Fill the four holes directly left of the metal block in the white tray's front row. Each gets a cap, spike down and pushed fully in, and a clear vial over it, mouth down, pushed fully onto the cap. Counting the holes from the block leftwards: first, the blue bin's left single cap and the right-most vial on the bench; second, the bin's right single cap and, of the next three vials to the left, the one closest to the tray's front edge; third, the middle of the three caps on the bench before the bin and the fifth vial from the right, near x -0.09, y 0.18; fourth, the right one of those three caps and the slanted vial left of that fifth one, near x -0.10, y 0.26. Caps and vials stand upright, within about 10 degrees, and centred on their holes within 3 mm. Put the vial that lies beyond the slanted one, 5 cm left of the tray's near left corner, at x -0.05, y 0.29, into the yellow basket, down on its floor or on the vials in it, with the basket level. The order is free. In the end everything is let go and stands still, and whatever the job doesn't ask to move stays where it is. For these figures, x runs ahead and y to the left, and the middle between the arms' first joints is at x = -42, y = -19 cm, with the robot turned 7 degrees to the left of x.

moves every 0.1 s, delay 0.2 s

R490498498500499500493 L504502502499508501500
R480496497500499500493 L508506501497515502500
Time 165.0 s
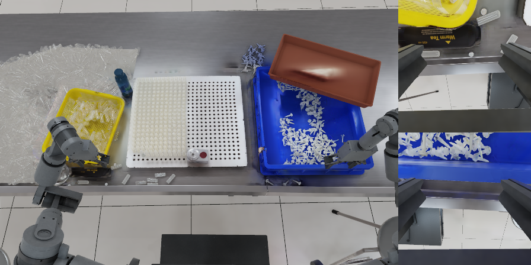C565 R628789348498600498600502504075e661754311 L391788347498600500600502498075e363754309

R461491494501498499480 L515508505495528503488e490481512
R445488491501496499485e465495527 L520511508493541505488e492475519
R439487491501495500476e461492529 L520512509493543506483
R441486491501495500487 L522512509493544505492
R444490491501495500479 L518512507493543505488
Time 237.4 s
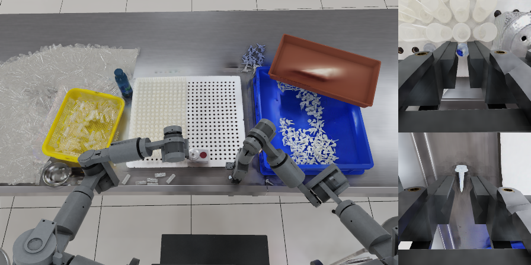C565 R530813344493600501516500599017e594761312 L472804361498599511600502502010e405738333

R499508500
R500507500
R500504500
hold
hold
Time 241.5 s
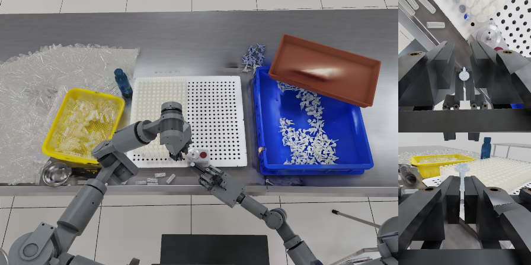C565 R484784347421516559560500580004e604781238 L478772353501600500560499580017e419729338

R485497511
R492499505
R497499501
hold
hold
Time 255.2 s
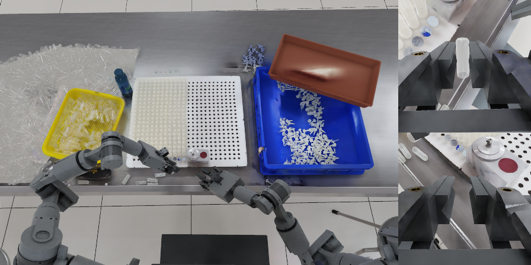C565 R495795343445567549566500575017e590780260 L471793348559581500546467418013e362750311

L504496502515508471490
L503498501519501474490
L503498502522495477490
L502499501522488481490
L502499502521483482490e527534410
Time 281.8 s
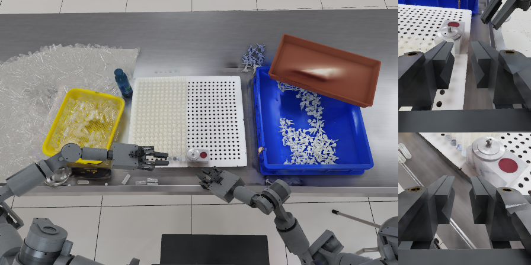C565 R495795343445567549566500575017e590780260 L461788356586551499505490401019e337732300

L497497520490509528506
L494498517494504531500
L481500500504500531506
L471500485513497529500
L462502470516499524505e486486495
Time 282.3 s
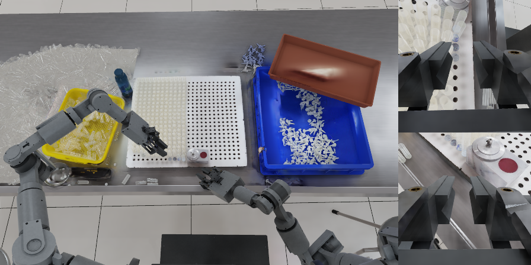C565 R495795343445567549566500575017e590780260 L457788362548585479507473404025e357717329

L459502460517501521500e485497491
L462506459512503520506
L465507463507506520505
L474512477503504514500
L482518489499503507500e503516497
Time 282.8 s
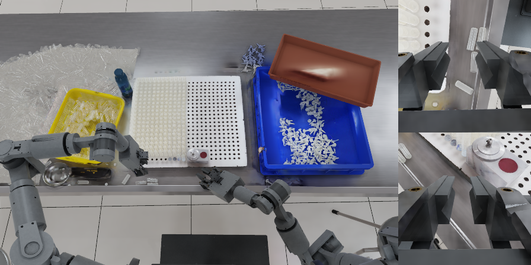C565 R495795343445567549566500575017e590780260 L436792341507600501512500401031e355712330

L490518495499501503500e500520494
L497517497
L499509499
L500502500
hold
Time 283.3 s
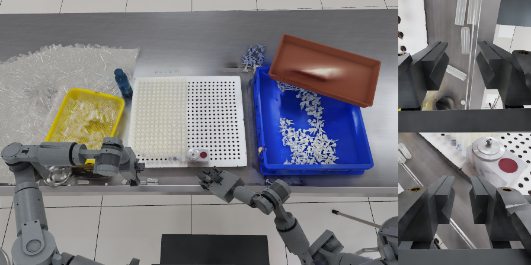C565 R495795343445567549566500575017e590780260 L431799338501600500509500400031e357716330

hold
L501502500500501500488
L501504500500502500488
L501506500500501500488
L500506500
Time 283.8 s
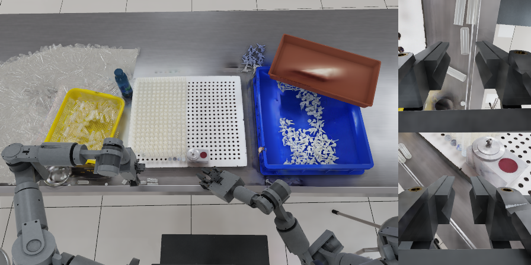C565 R495795343445567549566500575017e590780260 L432800339501600501508501400019e357717329

L500506500500500500495e501513496
L500507500e502515495
L500507499500500500494
L500506500
L500506500
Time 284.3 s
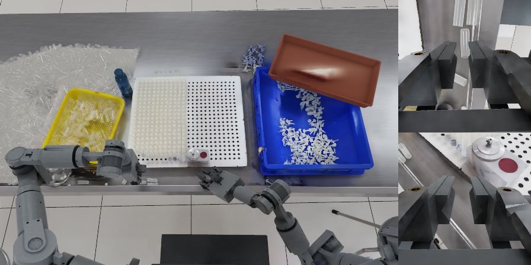C565 R495795343445567549566500575017e590780260 L432804339501600501508501400012e357721328

L500507500
L500507500e502513495
L500506500e502514495
L500506499499500500490
L500506499499500500490
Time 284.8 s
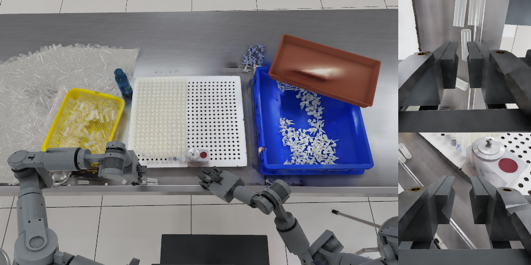C565 R495795343445567549566500575017e590780260 L432807339501600501508501400010e358725327

L500503500
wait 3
L500502500
L500505500
L500505500
L500504499
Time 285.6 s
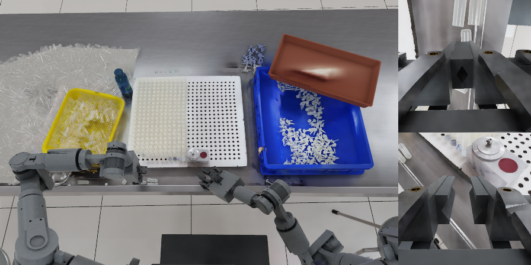C565 R495795343445567549566500575017e590780260 L432809339501600500508500400000e358727326

L500503499e502510496
L500502500e502511495
L500503500
L500503500
L500505500
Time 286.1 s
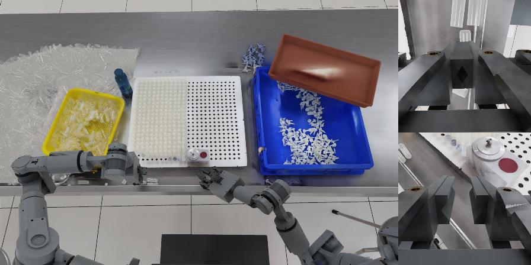C565 R495795343445567549566500575017e590780260 L432811339501600500508500400000e358730324

L500507500
L500505500e501508496
Le501507497
hold
hold
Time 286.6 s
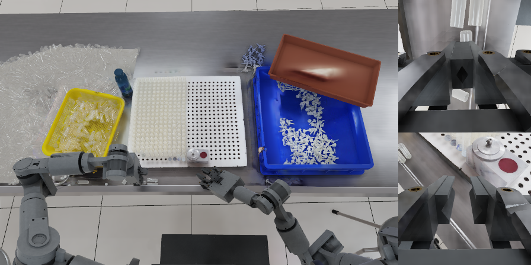C565 R495795343445567549566500575017e590780260 L432813339501600500508500400000e358732323

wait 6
L500503500
L500504500
L500503501
L500501503
L500500504
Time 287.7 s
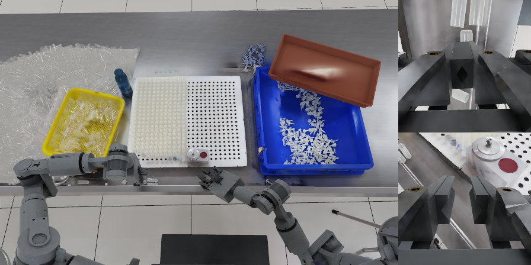C565 R495795343445567549566500575017e590780260 L432814339501600500508500400000e358733323

L500500504
L500499504e502506498
L500499502e502508497
L500500501
L500501502
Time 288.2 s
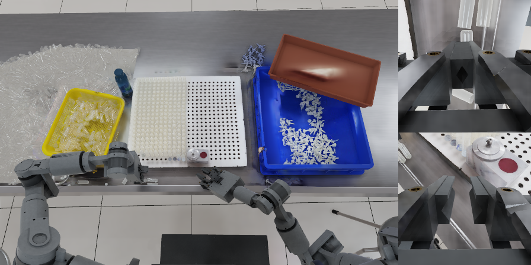C565 R495795343445567549566500575017e590780260 L432814341501600500508500400000e359734323

L500500503
L500500503
hold
L500500502e502506497
L500500502e502507497
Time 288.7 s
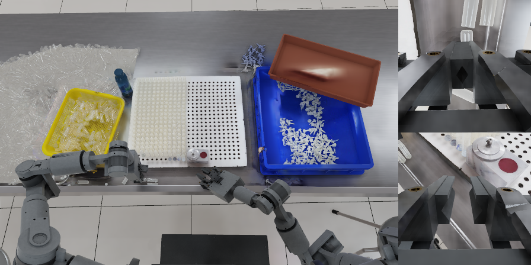C565 R495795343445567549566500575017e590780260 L432814342501600500508500400000e359734322

L500500501
L500500502
L500500502
L500500502
L500500502
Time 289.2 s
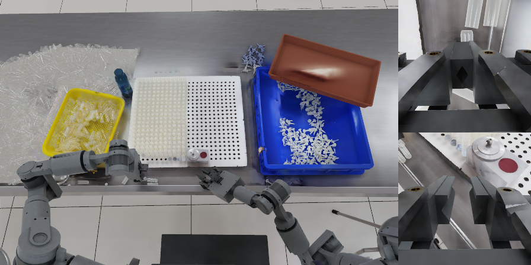C565 R495795343445567549566500575017e590780260 L432814343501600500508500400000e360736322

L500500502
Le502506497
Le502506497
hold
hold
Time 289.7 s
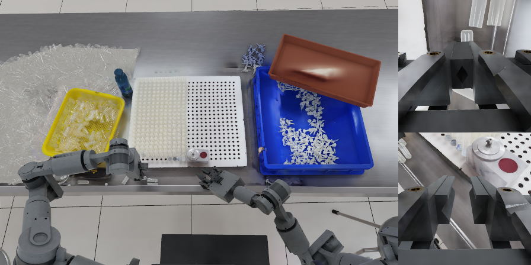C565 R495795343445567549566500575017e590780260 L431814344501600500508500400000e360736322

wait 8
L500491500
L500483500
L504481499500500503515
L508481497500500507515
L509483498500501507524
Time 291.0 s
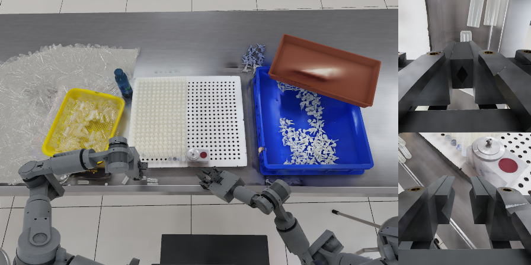C565 R495795343445567549566500575017e590780260 L431809344498600500509500400001e363736324

L507487498500501506514e527502511
L504493499500500503508e516505504
L503498499
hold
hold
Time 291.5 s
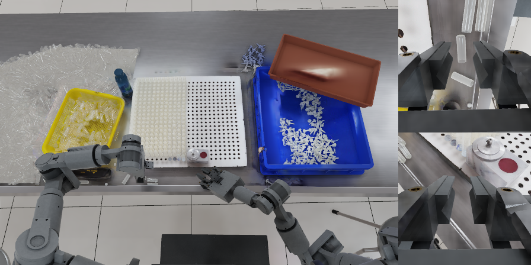C565 R495795343445567549566500575017e590780260 L435803342490600500507500400023e373736329

hold
L498507501
L496514502500499500500
L497519501
L498521500
L498517499
L498513499
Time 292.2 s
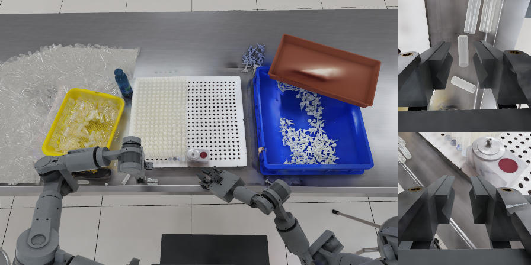C565 R495795343445567549566500575017e590780260 L434810343491600500508500400023e371738327

L499510500e500510493
L499509500e501510493
L499508499
L499507499
L500504500
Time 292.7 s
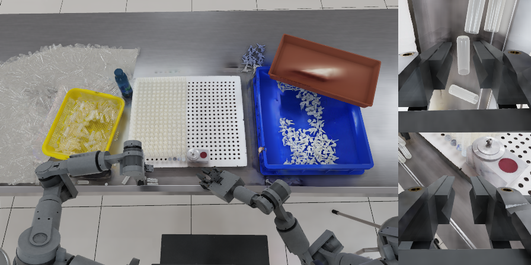C565 R495795343445567549566500575017e590780260 L433816343490600500509500400023e371742324

hold
hold
hold
L500501500500500500476
L500501500500500500476
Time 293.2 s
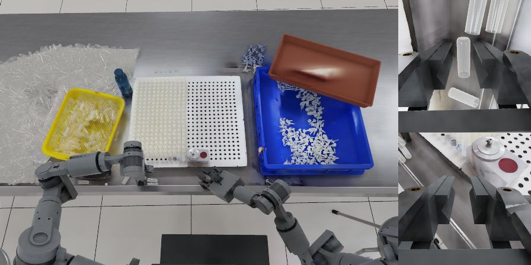C565 R495795343445567549566500575017e590780260 L433817343490600500509500400023e370742323

L500500499500500500486
L501499499500500500488
L500500500500500500488
L500500500500500500488
hold
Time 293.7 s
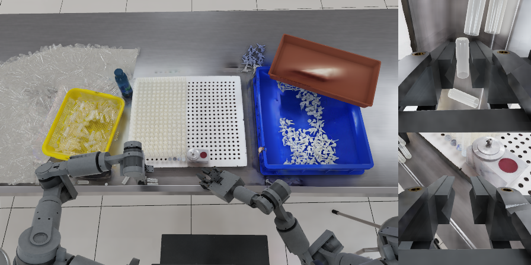C565 R495795343445567549566500575017e590780260 L433817343490600500508500400013e371742324

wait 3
L501490500
L502479501
L506465502
L508454501
L512465503504498493490
L515480505507496485490e481508487
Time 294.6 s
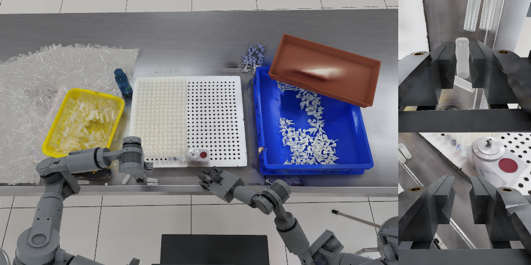C565 R495795343445567549566500575017e590780260 L434803343490599499509500400013e370740325

L518488507501495477490e463515472
L521491510495495470490
L522493512487497470490
L523495511482501473490
L525494509483505472490
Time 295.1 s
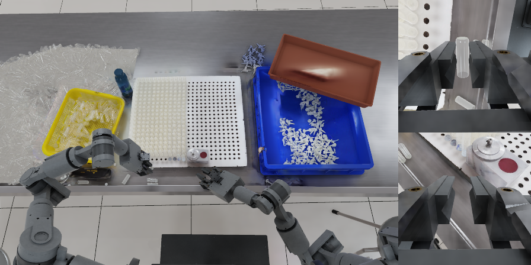C565 R495795343445567549566500575017e590780260 L445796348534594496514491401013e359743317

L526493508486508471490
L523493503496504469490
L520493499505499468490
L514496497511492472490
L512495497515485475490e491543418
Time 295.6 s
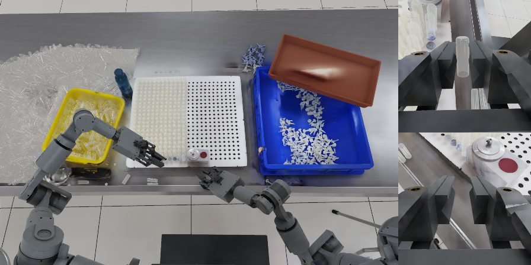C565 R495795343445567549566500575017e590780260 L458791352578560480492478403013e356753301

L509498495517480479490e499542404
L507500494515476483490
L506501495513474486490
L505501497512472488490
L504502499510471489490
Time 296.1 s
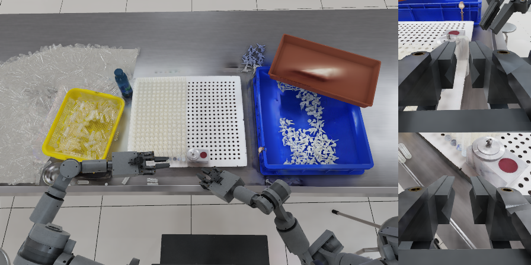C565 R495795343445567549566500575017e590780260 L463788351592526528527508404013e360771257

L504502500508470489490
L503502501505475491490
L503502501502481492490
L505504506501490495490
L508508510499498498490e494503510
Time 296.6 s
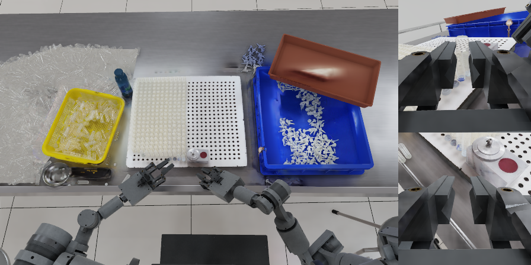C565 R495795343445567549566500575017e590780260 L465788352571503571569515430013e385776220

L505510513e481505519
L502512513
L502510512
L502508510
L501504505e493501508
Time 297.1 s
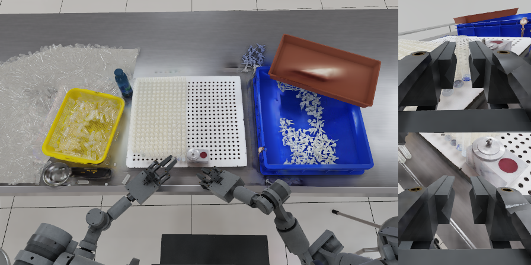C565 R495795343445567549566500575017e590780260 L467794358569503572571513431013e388777222

Le491499504
hold
hold
hold
L500503501
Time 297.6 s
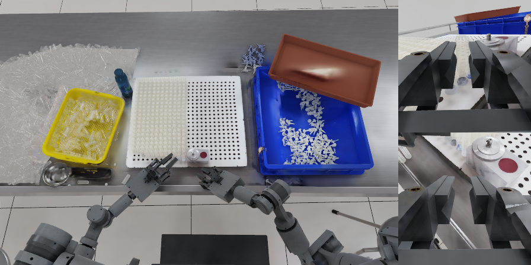C565 R495795343445567549566500575017e590780260 L468796359569503572571513431013e388778224

L499506501
L499506501
L500504501
L500503501e491500505
L500503502e488499506
L500503503
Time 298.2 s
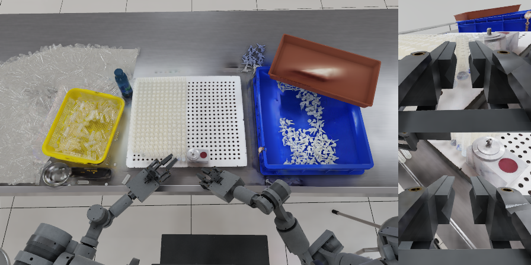C565 R495795343445567549566500575017e590780260 L468798360569503572571513431013e388778225

L500501502
L500501501
L500502501
L500502500e492499503
L500503499e491499502
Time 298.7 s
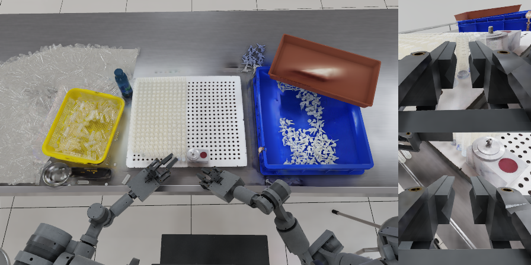C565 R495795343445567549566500575017e590780260 L468799360570503572571513431013e386778227

L499502499
hold
hold
hold
L500501500
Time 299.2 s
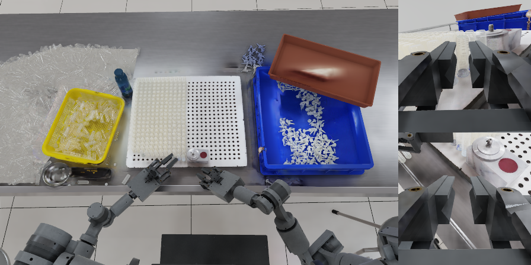C565 R495795343445567549566500575017e590780260 L468799360569503572571513431013e384778227

L500502500
L500502500
hold
hold
hold
hold
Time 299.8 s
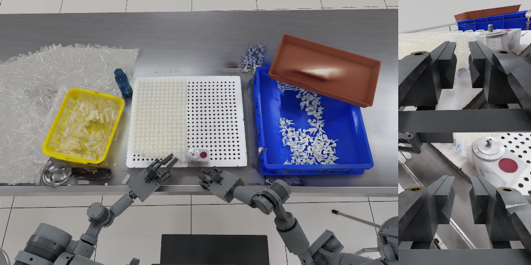C565 R495795343445567549566500575017e590780260 L468799360570502572571513431013e384778227

L499500500
L499500499
L499500499500499500514
L500500500500499500506
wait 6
L494497494
L489494489
L485484485e476489487
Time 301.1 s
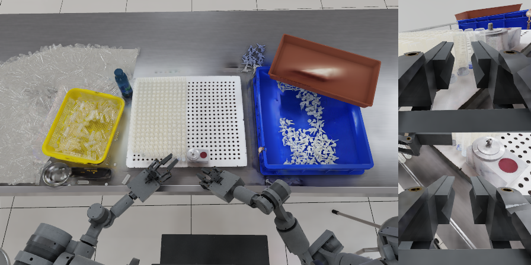C565 R495795343445567549566500575017e590780260 L467800359569503572572513431019e382777226

L482474482e468485485
L482481486497506502500
L484488491494511503500
L484494495489520506500
L487499496484527508500
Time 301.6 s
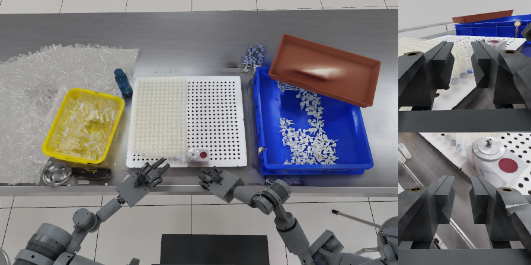C565 R495795343445567549566500575017e590780260 L458790352574507567566509426019e362767231

L484500500482527511505
L484501500478525511505
L481501502475519514506e480458581
L482499503473515516500e496464576
L479500503473508521506
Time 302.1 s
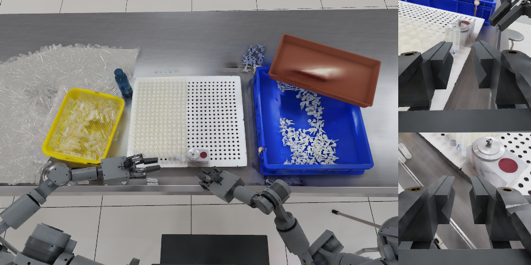C565 R495795343445567549566500575017e590780260 L451791350590540517528477407023e331744272

L478499504472501525505
L475500505480492527508
L474500506487485530506
L473502504495482530508
L472501507503481530506e509485521
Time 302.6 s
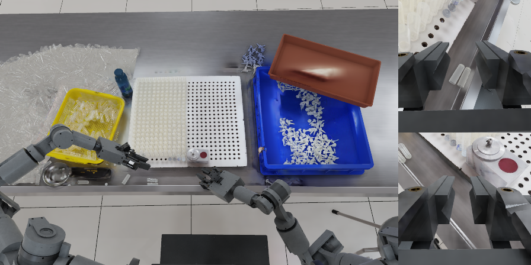C565 R495795343445567549566500575017e590780260 L438793350562578494552452429031e332725302

L472502505504484531508e525499532
L474502504504488532506
L478503501495492529508
L482504498486495525506
L485509492490497514505
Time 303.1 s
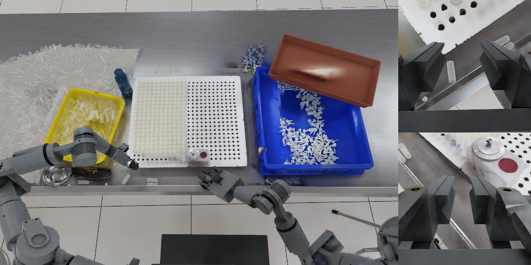C565 R495795343445567549566500575017e590780260 L423796350509600503587494450040e343719318

L486515487495500504500e501511496
L489516487497500501500e494514490
L495513488
L499507493
L500502499
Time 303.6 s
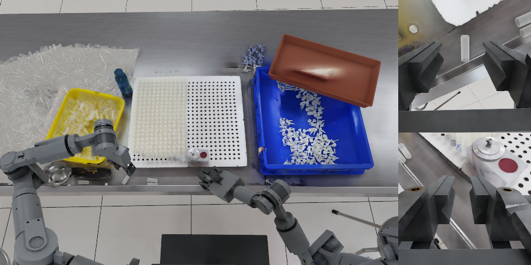C565 R495795343445567549566500575017e590780260 L417802344496600491588500453044e352722325

hold
hold
L500503500500500500487
L500506500500500500487
L500509500500500500481
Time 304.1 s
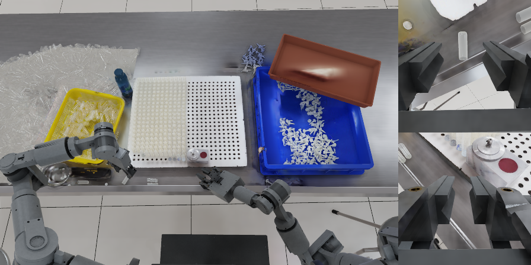C565 R495795343445567549566500575017e590780260 L417803344496600491588500453041e352723324

L500511499500500500492
L500516499500500500495
L499520498
L499516498e501514493
L499512498e502513494
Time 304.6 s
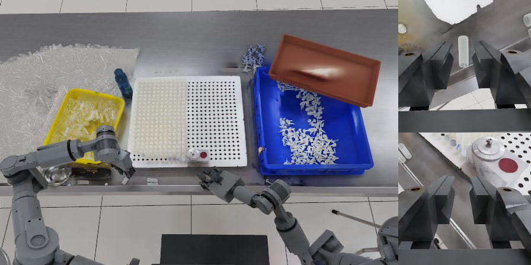C565 R495795343445567549566500575017e590780260 L417810344496600492588500453021e352726322

L500511498
L500509499
L500507499
L499507499
L500504499
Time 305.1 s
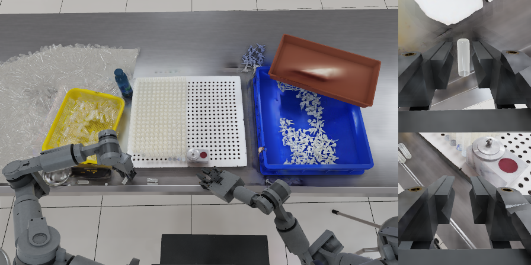C565 R495795343445567549566500575017e590780260 L416816344496600492588500453021e352730320

hold
hold
hold
L500501501500500500478
L500501500500500500478
